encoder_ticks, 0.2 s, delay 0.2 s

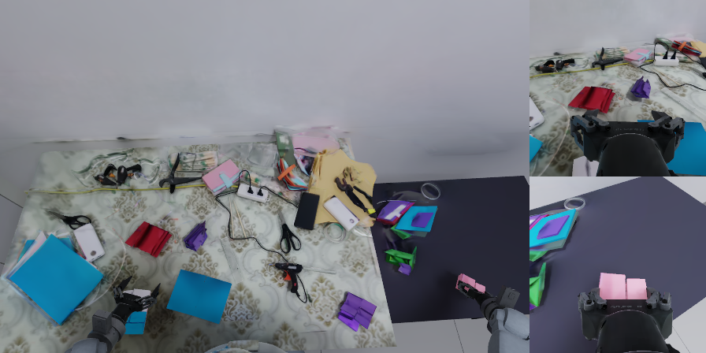R joints -131 18 64 64 81 -22 -15, 263 -830 84, 51 -26 -82, -46 -89 0, 80. L joints 128 -71 -74 -135 -28 30 30, 305 344 212, 79 -22 -57, -27 -96 0, 102. Camera 79 -47 1321, 48 -2 -88, -4 -100 0
562,2257,2780,2781,2971,1793,1875,80,3508,1241,1208,509,1727,2388,2395,102

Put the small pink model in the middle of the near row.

542,2199,2631,2711,2841,2045,1622,78,3508,1241,1208,509,1727,2388,2395,102
